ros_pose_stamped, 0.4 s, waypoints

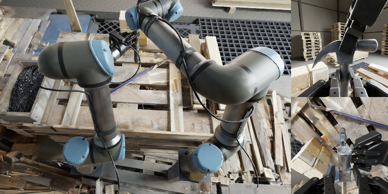R 635 66 366, 21 31 -93, -82 57 0, 42. L 635 70 304, 82 -57 0, -57 -82 -1, 23. Camera -141 -6 988, 48 0 -88, 5 -100 2
right_pose: {position: {x: 0.6351, y: 0.0665, z: 0.3664}, orientation: {x: -0.453, y: 0.870, z: 0.090, w: 0.170}}
right_gripper: {position: 0.0424}
left_pose: {position: {x: 0.6348, y: 0.0704, z: 0.3038}, orientation: {x: 0.675, y: -0.213, z: 0.675, w: 0.210}}
left_gripper: {position: 0.0229}

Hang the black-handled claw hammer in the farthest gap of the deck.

right_pose: {position: {x: 0.6355, y: 0.0680, z: 0.3650}, orientation: {x: -0.456, y: 0.869, z: 0.089, w: 0.170}}
right_gripper: {position: 0.0004}
left_pose: {position: {x: 0.6343, y: 0.0699, z: 0.3041}, orientation: {x: 0.676, y: -0.212, z: 0.674, w: 0.209}}
left_gripper: {position: 0.0005}
